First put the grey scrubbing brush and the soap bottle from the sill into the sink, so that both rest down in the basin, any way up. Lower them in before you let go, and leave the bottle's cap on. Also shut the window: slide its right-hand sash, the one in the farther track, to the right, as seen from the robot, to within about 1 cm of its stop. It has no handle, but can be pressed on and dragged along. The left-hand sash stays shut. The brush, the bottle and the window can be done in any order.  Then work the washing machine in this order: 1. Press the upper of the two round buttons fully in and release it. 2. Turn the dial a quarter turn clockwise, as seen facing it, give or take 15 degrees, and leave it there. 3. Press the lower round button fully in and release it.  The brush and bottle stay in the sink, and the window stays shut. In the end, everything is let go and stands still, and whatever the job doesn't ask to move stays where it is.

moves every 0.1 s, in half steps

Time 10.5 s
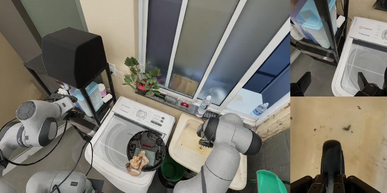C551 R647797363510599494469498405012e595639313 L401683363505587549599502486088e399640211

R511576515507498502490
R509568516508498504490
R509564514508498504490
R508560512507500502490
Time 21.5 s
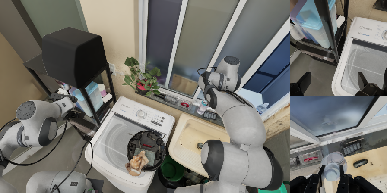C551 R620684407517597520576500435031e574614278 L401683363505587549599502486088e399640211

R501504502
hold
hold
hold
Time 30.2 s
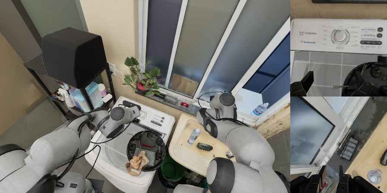C551 R628702397530583547515544412028e573611262 L484723379514589543593504463080e414612269

R535428549531548498494 L651568562496504493494
R536428551531548498489 L653566561496504493492
R536430551533548498494 L655568563493504492500
R536430553533546498489 L655572563491502492494
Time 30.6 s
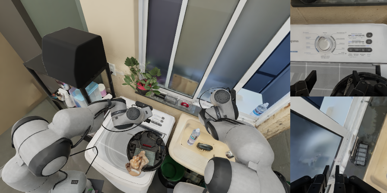C551 R631693402540576551498557418016e572611262 L502731385515589543591504460072e416614293

R537432555533546498494 L655576561492500494500
R543430566531548498489 L654580559493500498493
R548430577529548499494 L652582557494502500500
R557434601525542500492 L645578557496502501494
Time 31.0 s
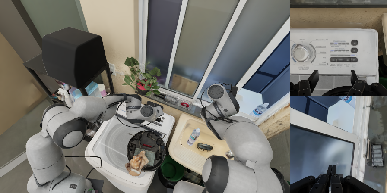C551 R634680409553566553479571433003e571611265 L524743391518591538591499458064e423627318

R563438622523536499500 L640574559
R561458621515526499500 L615562555
R558478613508516497500 L595550547503500501500
R546496588504510499500 L562530536
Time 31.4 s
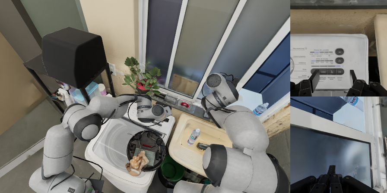C551 R640671421559562551471576441001e574613274 L540752396519591536590498457062e432639328

R538504565501506497500 L537514530
R530508547 L519502525505500503500
R525506536 L509496520506500504500
R523506530 L508496516506500504500
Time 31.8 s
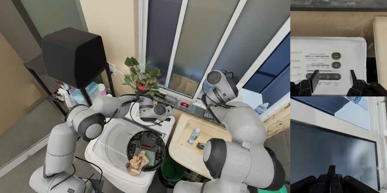C551 R642671426559562551471576442001e577614279 L543753398519591536591498458062e434642330

R522506529 L506496513506502504500
R522506529 L507500508
R520506529 L506502504
R520506529 L503502503
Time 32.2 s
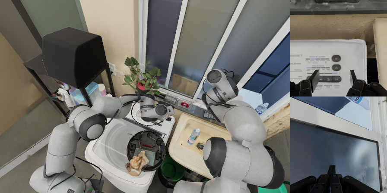C551 R642671427559562552471576442001e577614280 L543752399518591538590500457062e435643330

R520508529
R520508529
R520508529
R519508525
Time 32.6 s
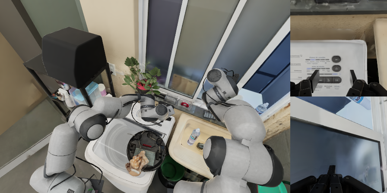C551 R643670429560561552471576442001e578615281 L544753400517591538590500457062e436643330

R518510523
R517510520
R517510520
R516510518
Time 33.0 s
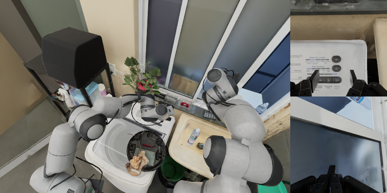C551 R644670429560561551471576443001e578615282 L544753400517591538590500457062e436643330

R516510518
R514510516
R511508513
R511506513
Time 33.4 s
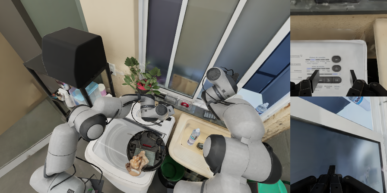C551 R644671430561562550470576442000e578615283 L544753400517591538590500457062e436643330

R511506513
R511506513
R511506513
R512504517
R513500527
R517494539
R519488553
